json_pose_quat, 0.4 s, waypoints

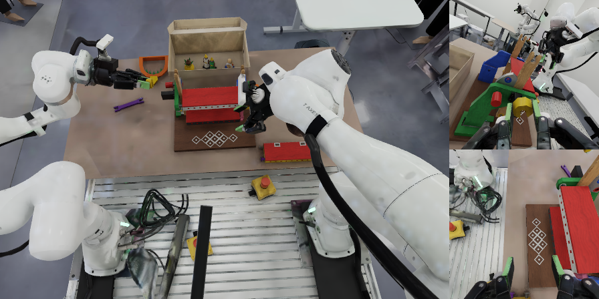R 245 -87 228, 10 62 -78, 99 1 13, 61. L 407 205 229, -19 -96 -19, -85 6 53, 30. Camera -193 -21 939, 43 -2 -90, -7 -100 -1
{"right": {"position": [0.245, -0.087, 0.228], "rotation": [0.187, -0.651, -0.684, -0.272], "gripper": 0.061}, "left": {"position": [0.407, 0.205, 0.229], "rotation": [0.586, 0.636, -0.434, 0.251], "gripper": 0.030}}

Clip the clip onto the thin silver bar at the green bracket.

{"right": {"position": [0.235, -0.151, 0.161], "rotation": [0.115, -0.686, -0.700, -0.161], "gripper": 0.069}, "left": {"position": [0.398, 0.225, 0.164], "rotation": [0.522, 0.599, -0.496, 0.349], "gripper": 0.000}}
